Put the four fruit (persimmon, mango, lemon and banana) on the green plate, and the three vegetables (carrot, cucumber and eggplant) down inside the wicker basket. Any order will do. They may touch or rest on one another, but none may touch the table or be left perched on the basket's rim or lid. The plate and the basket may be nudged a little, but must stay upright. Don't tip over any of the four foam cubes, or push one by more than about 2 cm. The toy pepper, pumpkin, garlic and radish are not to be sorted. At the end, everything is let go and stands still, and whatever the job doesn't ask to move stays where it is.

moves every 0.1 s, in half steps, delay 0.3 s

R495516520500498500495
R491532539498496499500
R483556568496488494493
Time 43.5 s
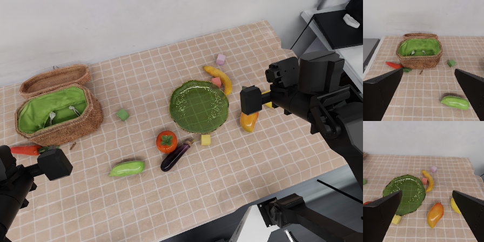C568 R557615324471563572593502536086 L416613277476563574595500531086

R477572585492480491495
R474580595491474489490
R475578597491470490495
R474580601491468490492
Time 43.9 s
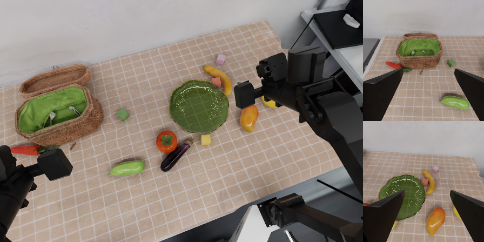C568 R554626336468567567590500543073 L416613277476563574595500531086

R474580601492468491500
R473578598494468494500
R475578599494468494500
R477576598495470496500
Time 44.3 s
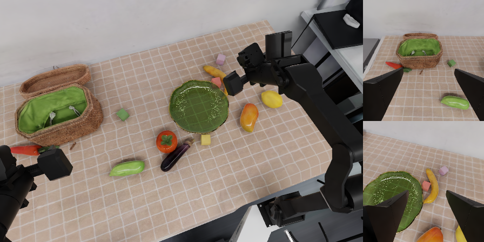C568 R549643356459574554579499561061 L416613277476563574595500531086

R476574595495472496500
R481558576499482497500
R486544559501492498500
R494520530
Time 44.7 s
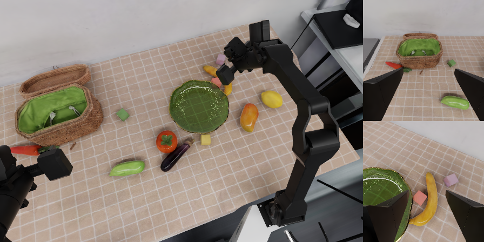C568 R544659375451577541564500577063 L416613277476563574595500531086

R499504510
hold
hold
hold
